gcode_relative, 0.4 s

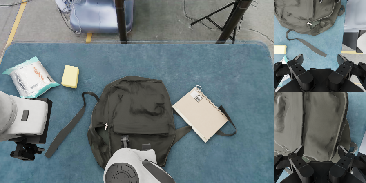R 301 25 105, 23 3 -97, -97 -13 -23, 85. L 340 248 319, 2 -2 -100, -100 -1 -2, 85. Camera 242 -20 847, 39 2 -92, 2 -100 -1

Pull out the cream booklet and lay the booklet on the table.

T1 G91 G1 X-0.4 Y0.2 Z-0.4 A0.1 B0.3 C-0.1 S59.8
